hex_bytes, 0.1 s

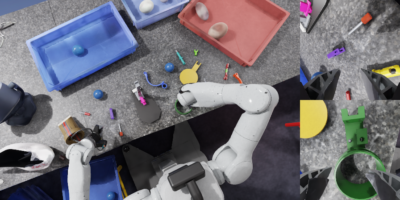R 221 1152 291, 13 98 17, 52 8 -85, 62. L -280 1150 109, 18 84 51, -25 54 -80, 32. Camera 1257, 0 97 24, 100 0 0

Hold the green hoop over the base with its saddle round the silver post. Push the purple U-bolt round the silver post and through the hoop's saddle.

82481080C7F381B7C23797F47DE80F8027EE83097E
